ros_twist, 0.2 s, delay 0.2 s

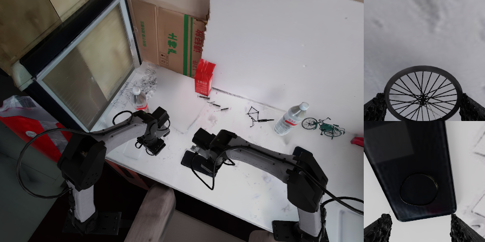R 236 -73 49, -2 -2 -100, 82 -57 0, 55. L 312 197 29, -2 1 -100, -58 -81 0, 67. Camera -1 56 871, 48 1 -88, 4 -100 1

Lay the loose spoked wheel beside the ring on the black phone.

right_twist: {linear: {x: -0.015, y: -0.141, z: -0.008}, angular: {x: -0.02, y: 0.03, z: -0.47}}
right_gripper: {position: 0.067}
left_twist: {linear: {x: -0.015, y: -0.080, z: 0.009}, angular: {x: -0.01, y: -0.01, z: -0.48}}
left_gripper: {position: 0.061}
